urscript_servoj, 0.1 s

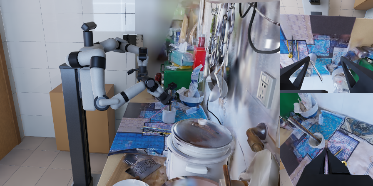R joints -8 26 -14 -125 28 71 -16, 501 -57 182, 47 55 -69, 62 -76 -18, 6. L joints -19 82 -17 -142 -20 -47 -85, 311 181 230, 1 0 -100, -2 100 0, 89. Camera 451 -1475 765, -9 93 -34, 100 10 0
servoj([-0.1429, 0.4452, -0.2518, -2.1833, 0.4899, 1.2422, -0.2786]) # right
rq_move(239) # right
servoj([-0.3329, 1.4345, -0.2884, -2.4850, -0.3537, -0.8134, -1.4749]) # left
rq_move(3) # left

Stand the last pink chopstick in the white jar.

servoj([-0.1895, 0.5093, -0.2650, -2.2009, 0.5137, 1.0250, -0.5013]) # right
rq_move(255) # right
servoj([-0.3334, 1.4350, -0.2863, -2.4777, -0.3530, -0.8209, -1.4727]) # left
